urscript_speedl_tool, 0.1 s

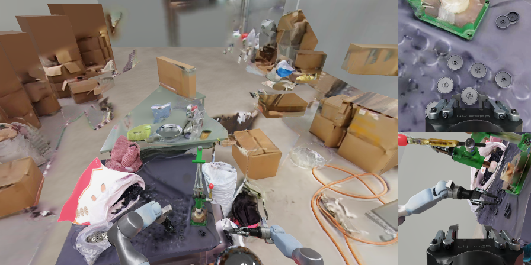R 191 1180 677, -100 -6 1, -5 94 33, 44. L -173 1281 741, 33 94 13, 36 0 -93, 33. Camera 1282, 0 55 84, 100 0 0

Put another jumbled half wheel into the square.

speedl(in_tool([0.000, 0.000, 0.000, 0.00, 0.00, 0.00]), a=5) # right
rq_move(145) # right
speedl(in_tool([0.000, 0.000, 0.000, 0.06, 0.01, -0.01]), a=5) # left
rq_move(145) # left
